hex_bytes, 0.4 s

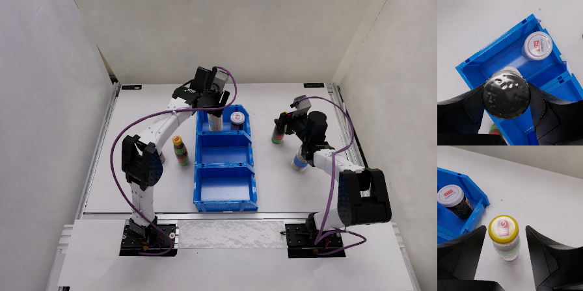R 242 787 593, -36 23 90, 93 1 37, 62. L -32 757 623, 37 72 59, 85 -1 -52, 60. Camera 950, -2 86 51, 100 3 0

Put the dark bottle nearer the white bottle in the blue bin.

8038037F47FA80280DFFF6DB8AE9987F07D0810C80
